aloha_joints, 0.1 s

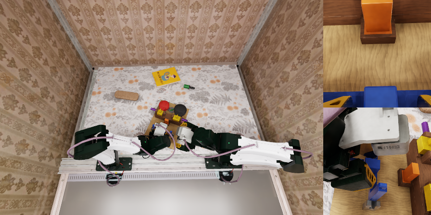R joints 76 40 31 -25 14 -12, 107 -60 179, 44 71 -56, 90 -32 30, 83. L joints -78 84 30 0 -39 -41, 165 33 57, 70 -31 -64, -40 -92 1, 44. Camera -169 16 958, 49 2 -87, -1 -100 -3
[-1.355, 1.465, 0.517, 0.001, -0.674, -0.721, 0.48, 1.319, 0.706, 0.542, -0.437, 0.252, -0.202, 0.90]

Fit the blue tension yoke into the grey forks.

[-1.359, 1.463, 0.530, -0.025, -0.682, -0.733, 0.49, 1.319, 0.706, 0.542, -0.437, 0.252, -0.202, 0.86]
